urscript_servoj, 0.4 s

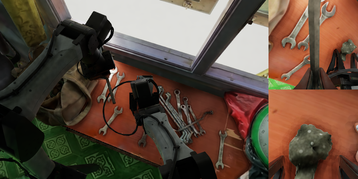R joints 37 115 67 -11 9 14, 388 27 22, 50 18 -85, 35 -94 1, 66. L joints -5 109 99 -75 8 -44, 375 171 157, 7 -15 -99, 62 -77 16, 9. Camera 147 -20 767, 33 12 -94, 34 -94 0
servoj([0.6446, 2.0109, 1.1761, -0.1982, 0.1567, 0.2383]) # right
rq_move(83) # right
servoj([-0.0838, 1.9062, 1.7299, -1.3085, 0.1451, -0.7689]) # left
rq_move(231) # left

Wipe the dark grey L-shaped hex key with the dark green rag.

servoj([0.6344, 2.0539, 1.2174, -0.1592, 0.1515, 0.2209]) # right
rq_move(84) # right
rq_move(255) # left
